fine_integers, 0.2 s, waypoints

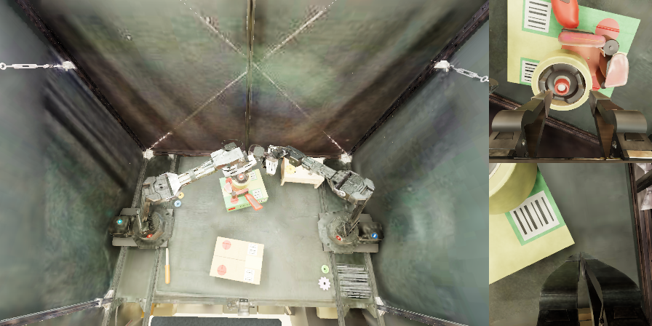R 314 -81 114, 7 45 -89, 99 -13 1, 0. L 216 33 209, 5 2 -100, -47 88 -1, 42. Camera -175 8 1137, 44 0 -90, 2 -100 1
31397,-8108,11397,-20981,-18476,-5133,0,21628,3307,20851,-7515,29934,47,4242

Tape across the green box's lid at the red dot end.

32438,-8923,12245,-22205,-16997,-5878,0,23364,2847,20487,-8391,30028,9,4098
